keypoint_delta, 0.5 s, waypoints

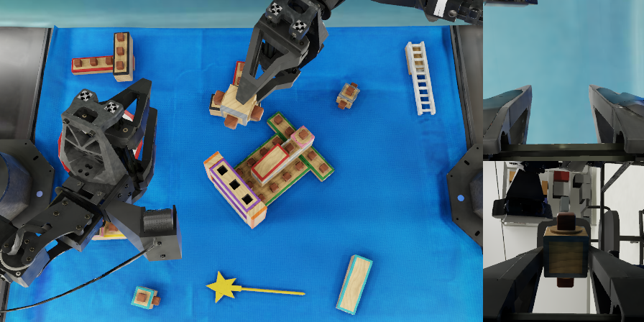R -4 445 218, -62 9 -78, -1 99 13, 31. L -114 445 207, 44 29 85, -5 95 -29, 43. Camera 791, -2 95 30, 100 2 0

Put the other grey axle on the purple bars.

R470531446555642503551572515 L375538559508584381514622450
